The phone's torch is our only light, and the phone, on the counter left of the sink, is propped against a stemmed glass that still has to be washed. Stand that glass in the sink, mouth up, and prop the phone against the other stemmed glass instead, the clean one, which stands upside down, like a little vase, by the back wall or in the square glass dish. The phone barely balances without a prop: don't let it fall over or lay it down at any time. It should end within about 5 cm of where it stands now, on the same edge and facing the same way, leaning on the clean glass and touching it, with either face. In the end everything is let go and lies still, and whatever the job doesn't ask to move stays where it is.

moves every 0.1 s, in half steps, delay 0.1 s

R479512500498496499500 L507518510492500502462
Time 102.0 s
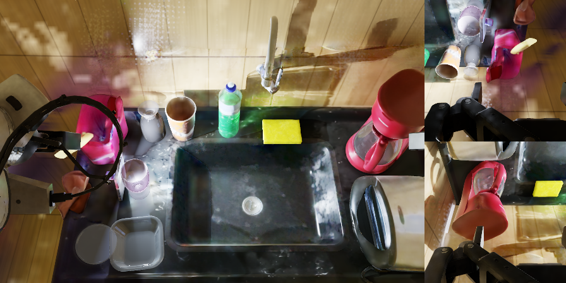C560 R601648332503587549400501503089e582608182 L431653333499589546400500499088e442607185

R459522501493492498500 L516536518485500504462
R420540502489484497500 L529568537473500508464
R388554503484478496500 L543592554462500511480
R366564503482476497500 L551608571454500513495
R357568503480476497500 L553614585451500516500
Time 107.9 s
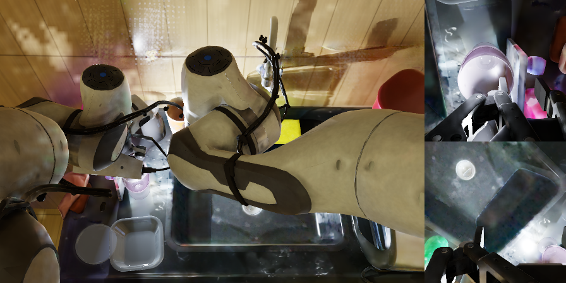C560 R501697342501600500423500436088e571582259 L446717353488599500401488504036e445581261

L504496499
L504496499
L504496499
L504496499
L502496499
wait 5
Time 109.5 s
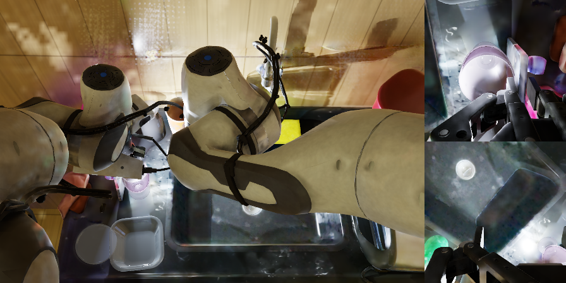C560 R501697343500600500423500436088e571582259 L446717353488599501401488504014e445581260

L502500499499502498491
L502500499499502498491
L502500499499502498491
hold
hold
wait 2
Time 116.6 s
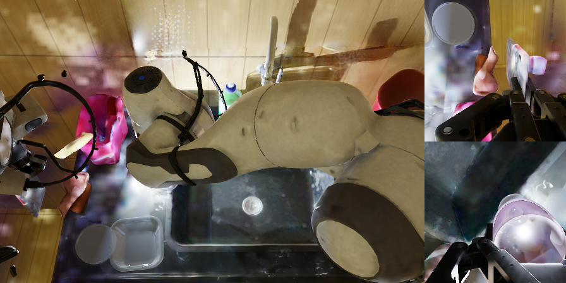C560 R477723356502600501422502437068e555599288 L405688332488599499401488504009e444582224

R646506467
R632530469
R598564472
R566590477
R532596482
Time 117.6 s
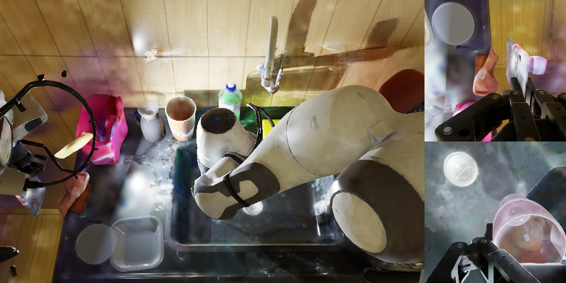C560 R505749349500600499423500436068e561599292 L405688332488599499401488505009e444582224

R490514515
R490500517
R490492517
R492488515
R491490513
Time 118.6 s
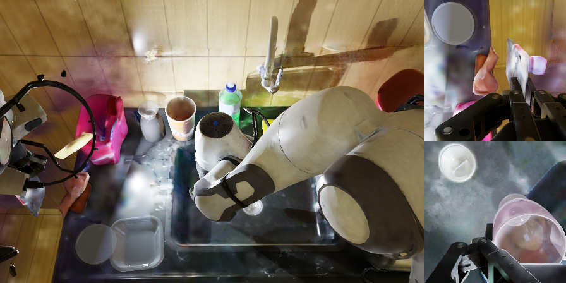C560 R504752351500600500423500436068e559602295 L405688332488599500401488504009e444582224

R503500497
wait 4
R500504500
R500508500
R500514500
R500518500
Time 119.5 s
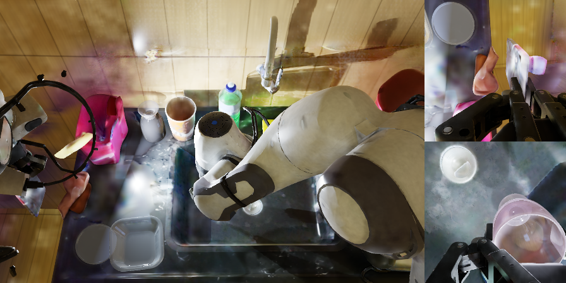C560 R504752351501600500423500436068e559603295 L405688332488599500401488504009e444582224

R498522501
R496524501
R495524504
R493524506
R491522507
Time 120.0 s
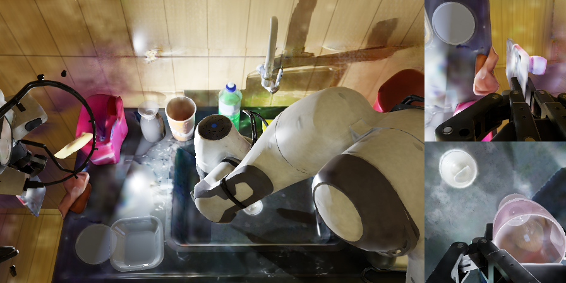C560 R505755350502600499423501436068e558604296 L405688332488599500401488504009e444582224

R500500500500500500490
R500500500
hold
hold
R500500500500500500521
R500500500500500500521
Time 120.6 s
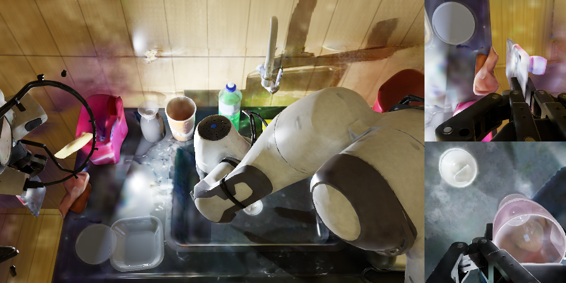C560 R505756351502600499423501436068e557604296 L405688332488599500401488504009e444582224

R500500500500500500521
R500500500500500500514
hold
hold
hold
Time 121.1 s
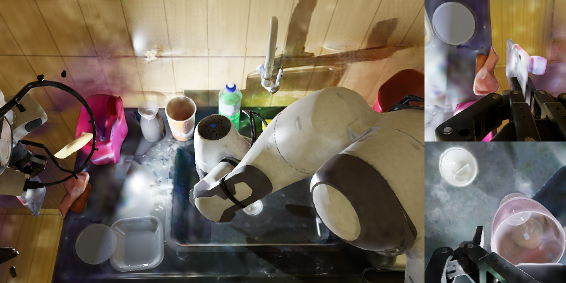C560 R505755351502600499423501436089e558604295 L405688332488599500401488504009e444583224

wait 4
R501476498
R499452498
R494410502
R488370503
R463352517507498509500
R443348527512494513500
R429360537516490518500
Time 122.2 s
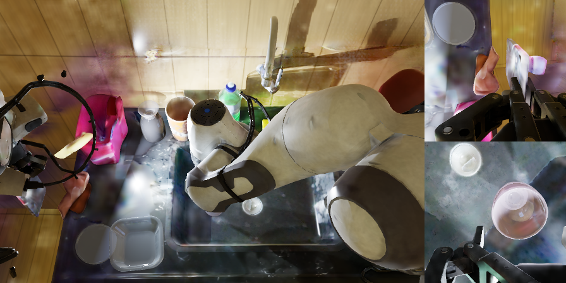C560 R502740354502600502423503437089e560598289 L405688332488599500401488504009e444583224

R422374541516490518500
R417388551514488521500
R411396561516488520500
R407408576516488520485
R405420589516488520485
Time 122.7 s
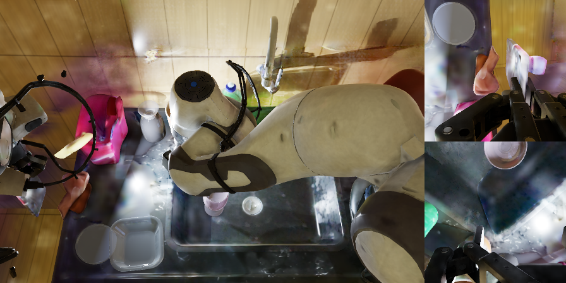C560 R487717364492598516426505433088e562593282 L405688332488599500401488504009e444583224

R403442605516486520485
R400466616516486520500
R405492619516486518500
R410508621516488518500
R425524609512490513500
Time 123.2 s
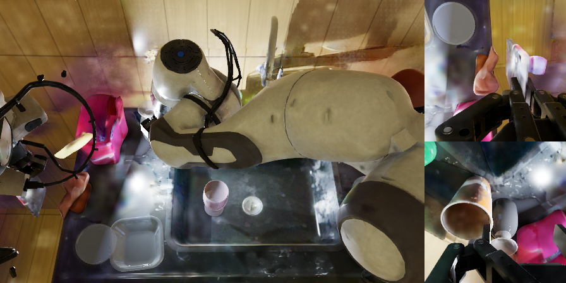C560 R472705380481595525429505430073e559596287 L405688332488599500401488504009e444583224

R436532597512490511500
R451534576508492506500
R461532559505494505500
R472522541505494503500
R482512530505494503500
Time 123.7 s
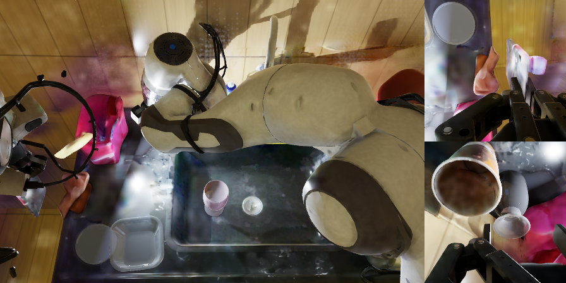C560 R464710393476593529430504429073e554606296 L405688332488599500401488504009e444583224

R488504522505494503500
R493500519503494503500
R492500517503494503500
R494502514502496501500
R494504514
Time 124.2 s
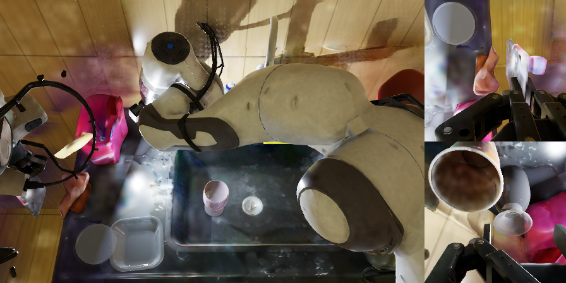C560 R463711394476593529431505428073e553608297 L405688332488599500401488504009e444583224

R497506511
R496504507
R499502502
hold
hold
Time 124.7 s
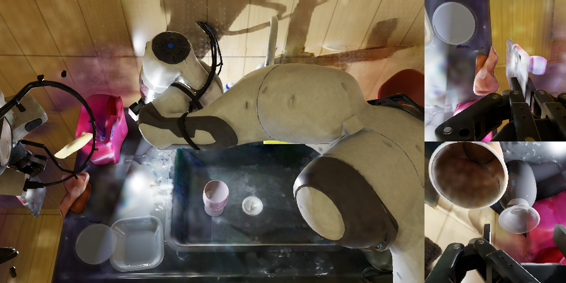C560 R462712396475592530431505427073e553609298 L405688332488599500401488504009e444583224

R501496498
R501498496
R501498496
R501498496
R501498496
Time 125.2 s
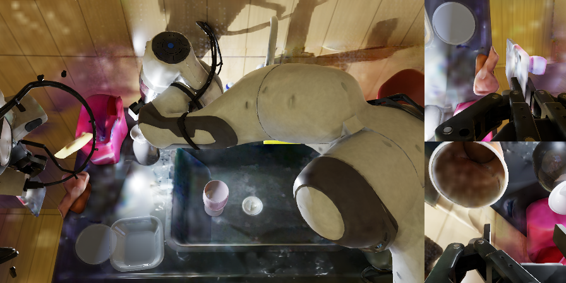C560 R462711396475592530431505427073e553609298 L405688332488599500401488504009e444583224

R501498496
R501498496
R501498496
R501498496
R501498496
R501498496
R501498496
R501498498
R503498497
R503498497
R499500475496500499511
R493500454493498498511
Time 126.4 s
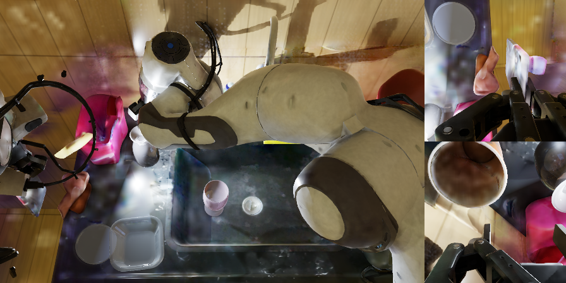C560 R461711396475592530432505427073e553609298 L405688332488599500401488504009e444583224

R487502427488498495511
R486502406486498494500
R489512410485498492500
R489520418486500494500
R492536448490502494500
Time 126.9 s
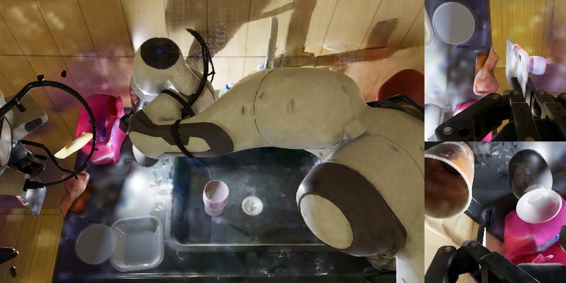C560 R458712384476594522434501425084e553607296 L405688332488599500401488504009e444583224

R492550473495504495500
R494558493
R490568509
R488566516
R483560521
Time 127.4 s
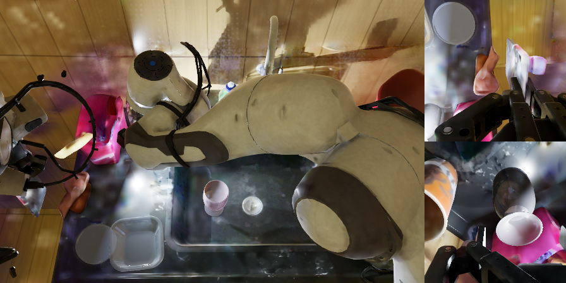C560 R457719378478596518434499425084e551607296 L405688332488599500401488504009e444583224

R482542524
R482526524
R484516523506502500500
R485510521506502500500
R488510518504502501460
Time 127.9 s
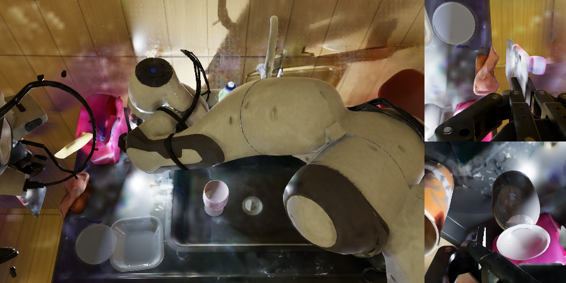C560 R456724379478596518433499425084e549611298 L405688332488599500401488504009e444583224

R493510512504502499460
R498508507502500499460
R501504504502500499460
R504502501500500500460
R504502499500500500460
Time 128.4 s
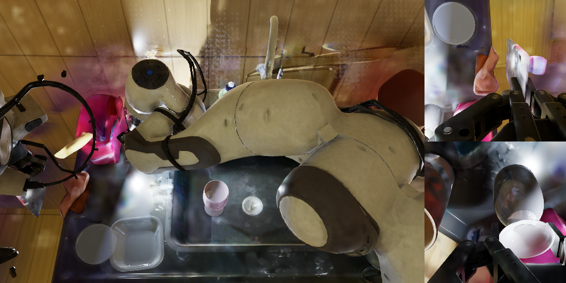C560 R454725381478596520433500426056e548612298 L405688332488599500401488504009e444583224

R504502499500500500460
R504502499
R504502499
R504502499
R503502497
R503482497
R505462496
R502448470
R499434446
R497438407
R497448374
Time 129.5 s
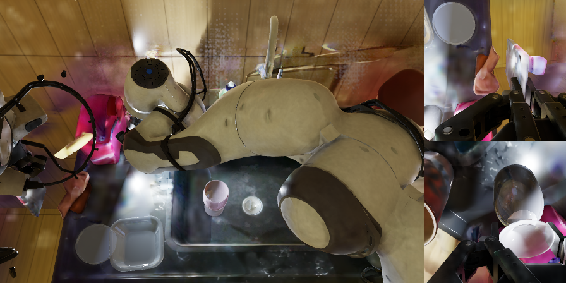C560 R453723380477595520433500426056e548611297 L405688332488599500401488504009e444583224

R501460365
R506470367
R511482393
R516494416
R518500447
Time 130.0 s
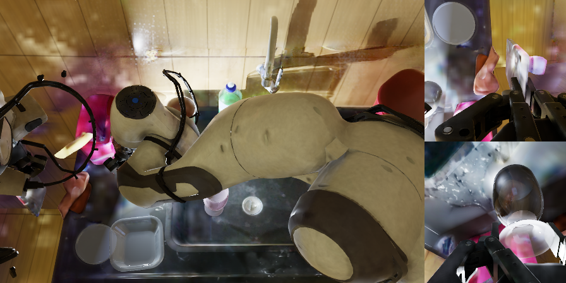C560 R450721360478596519433499426056e548603289 L405688332488599500401488504009e444583224

R518504470
R516494485
R512484492
R507478494
R504476493
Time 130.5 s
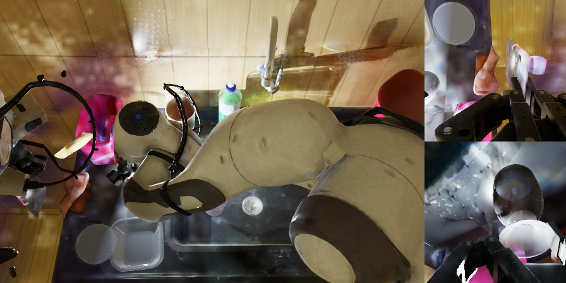C560 R452725355478596519433499426056e548602287 L405688332488599500401488504009e444583224

R506476492
R508480491
R509486493
R507494496
R504502499
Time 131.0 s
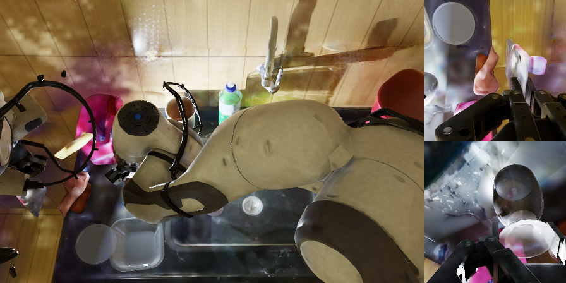C560 R452722355478595520433500426056e549601286 L405688332488599500401488504009e444583224

R500506500
R498506501
R496504501
R494504502
R494504502
R494504502
R494504502
R494504502
R496504501
R496504501
R497502503
R495502504
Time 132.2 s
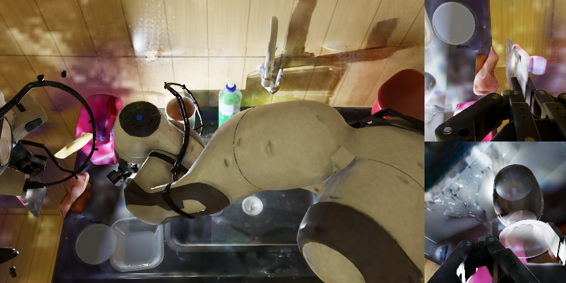C560 R453722354478595520433500426056e549600285 L405688332488599500401488504009e444583224

R495500504
R495500504
R497500503
hold
hold
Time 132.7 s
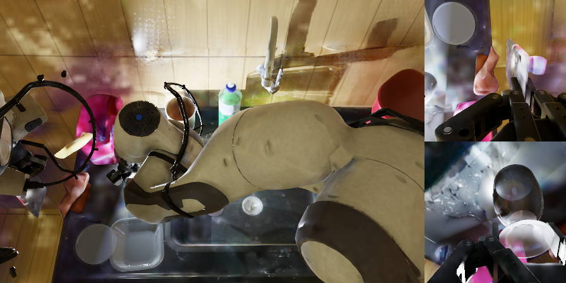C560 R453722354478595520433500426056e549601285 L405688332488599500401488504009e444583224

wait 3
R499504498
R499508498
R499514498
R500516500
R498518501
R499518502
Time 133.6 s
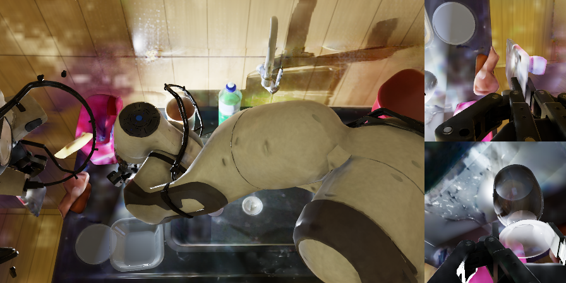C560 R453724354479596519432500426057e548601286 L405688332488599500401488504009e444583224

R497518503
R497516505
R500500500500500500490
R500500500
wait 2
R500500500500500500532
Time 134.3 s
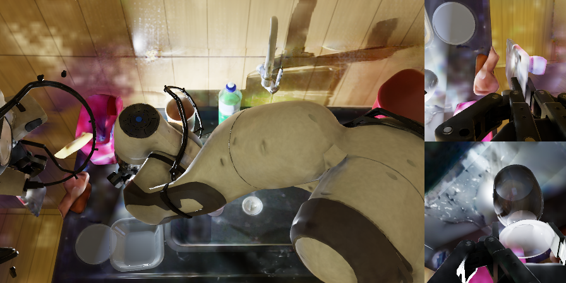C560 R453725354479596519432499426057e548602287 L405688332488599500401488504009e444583224

R500500500500500500532
R500500500500500500532
R500500500500500500524
R503504497500500500512
R503504497
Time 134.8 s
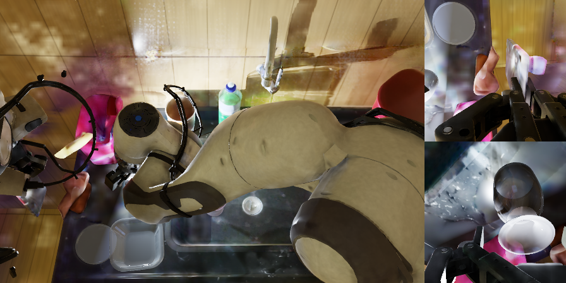C560 R452725354478596519432499426089e548602287 L405688332488599500401488504009e444583224

R503504497
R503504497
R503504497
R503504497
R503502497
R503502497
R507478494
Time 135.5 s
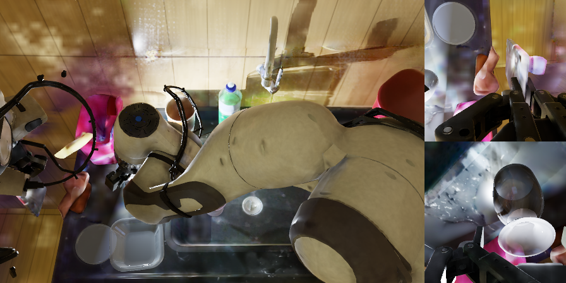C560 R452725354479596519432499426088e548602286 L405688332488599500401488504009e444582224

R511456488
R538428479 L518502512
R566402469 L537506521501500502491
R609402459 L570512540
R642412451 L599520555501500504491
R662426448 L619528566
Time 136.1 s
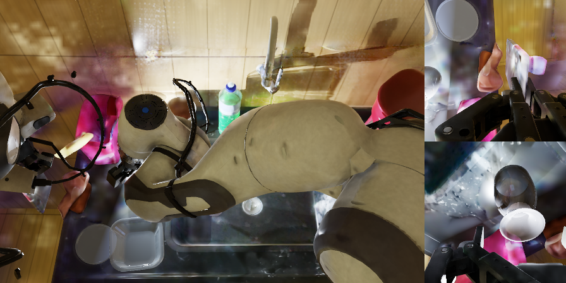C560 R457715352477596518432498427088e554595281 L410688334487599501401487505009e444582225

R670436445 L628534570499498502491
R663440445 L627540572
R658440449505498496500 L623544575497498503491
R643444453506498498500 L608560571
R631446456506498498500 L594574567
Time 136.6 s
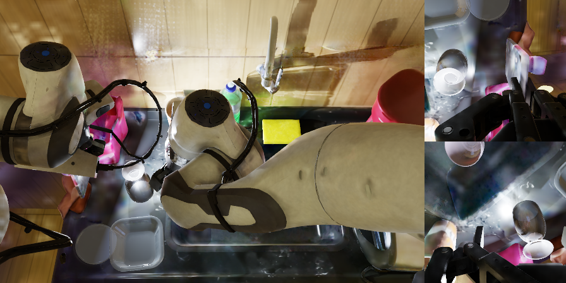C560 R483706345478596517432497427088e567584264 L432693346484599502402483506009e444580235

R614454461506498498500 L569586553495496497491
R601458467505498496500 L549592542495496497491
R580464475505498496500 L533588528497496497491
R565468479 L522580519
R544474485 L515562510
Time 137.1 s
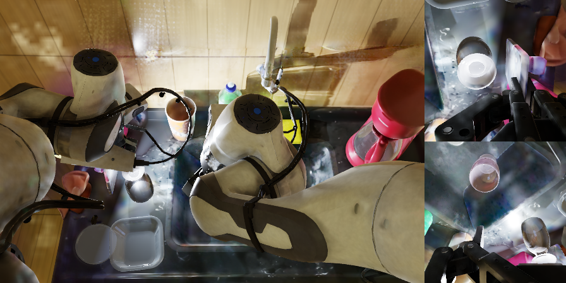C560 R500700339478596517432498427088e575580248 L443708353485599501401485506009e445580252

R529480492 L510546506
R519484495 L505526503
R513486496 L502514501
R512486497 L501506502
R512486497
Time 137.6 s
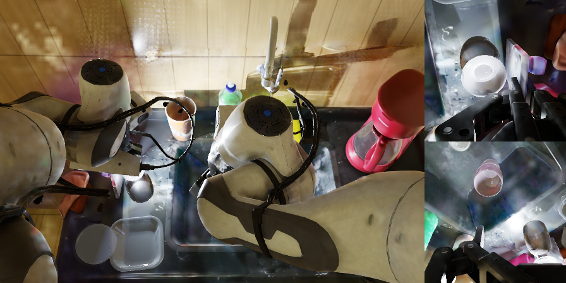C560 R503699338479596518432499427088e577580244 L445715354486599500401486505009e445581259

R512486497
R512488497
R508492498 L502504499
R504496499 L500504500
L498504501
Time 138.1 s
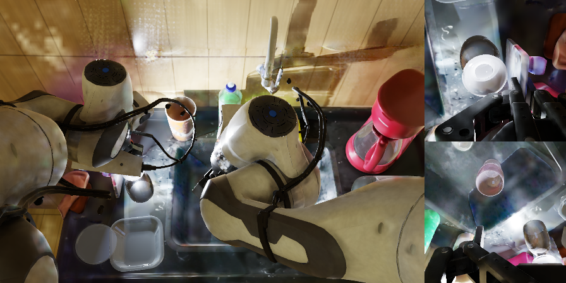C560 R505697338479596519433500426088e578580242 L445715354485599501401485505009e446581259

R499504502 L496504499
R499504502 L496502501
R497504503
R497504503
R497504503
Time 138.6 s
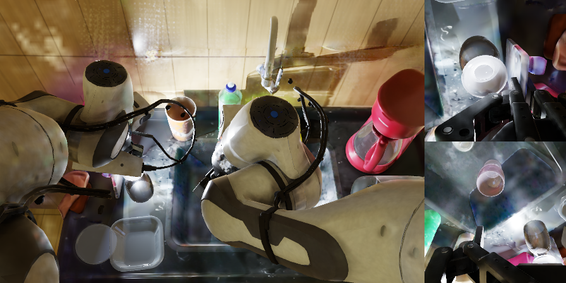C560 R505697337479596519433500426088e578580241 L445715354485599501401485505009e446581260

R497504503
R497504503
R497504503
R497504503
R497504503
R497504503
R497502503
R495500504
R495498504
R495498504
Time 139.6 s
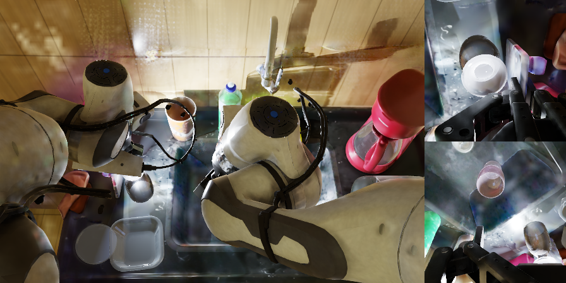C560 R505698337479596519433500426088e578580242 L445715354485599501401485505009e446581260

R495498504
R495498504 L503502497
R497498503 L505506496
L509508495
L511510495
L512512492
L514514492
L510512493
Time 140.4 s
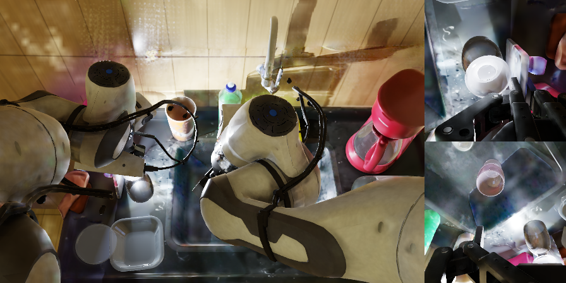C560 R505697338479596519433500426088e578580242 L446716354484599500401484506009e446581260

L509510493
L505508495
L505506495
L505506495500498500515
L505504495500498500515
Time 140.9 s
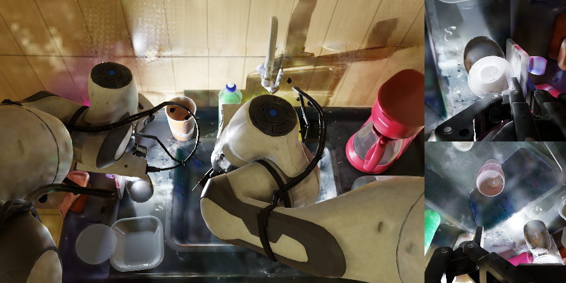C560 R505697338479596519433500426088e578580242 L447717354484599500401484505009e446581261

L505504495500500500515
L503504495500500500505
L502504493
L501502496
hold
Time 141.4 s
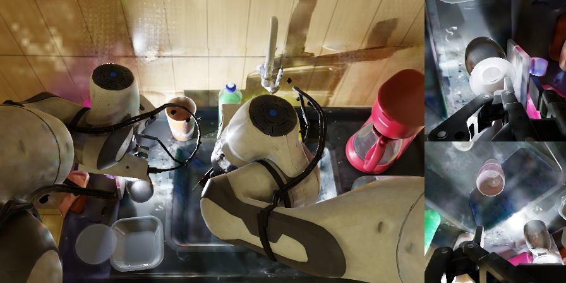C560 R505697338479596519433500426088e578580242 L447717354484599500401484505024e446581261

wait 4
L502480499
L504462499
L506438498500500500530
L506418498500500500530
L505396495500498500528
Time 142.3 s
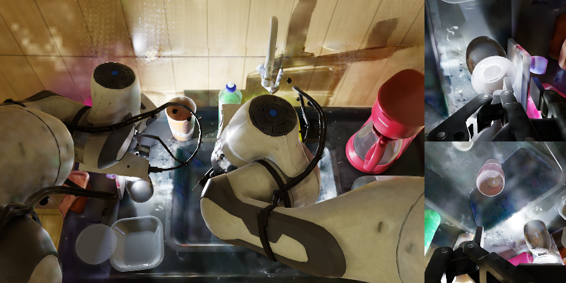C560 R505697338479596519433500426088e578580242 L448715354484599501401484505032e446581259

L506386492499498498515
L507392490
L509402489498500494500
L509422487496502493500
L509440489496504493500
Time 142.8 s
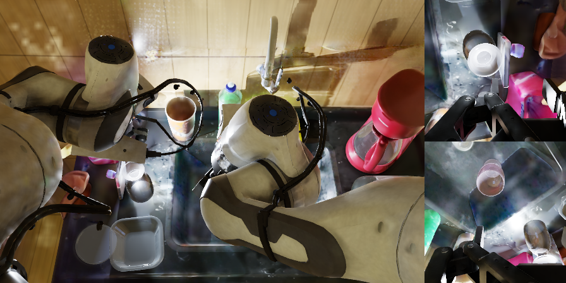C560 R505697338479596519433500426088e578580242 L447699355481598502402481503054e446580249

L511460488495504491500
L512474490495502491500
L514482490495502491500
L512484490496502493500
L514484490496502493500
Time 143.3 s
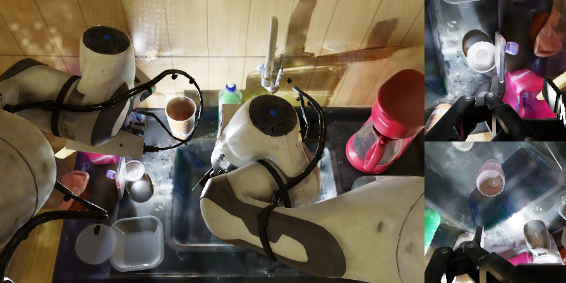C560 R505697338479596519433500426088e578580242 L447694355481598502402481503054e446580245

L514484490496502493500
L510484491496502493500
L507488494
L501492498
hold
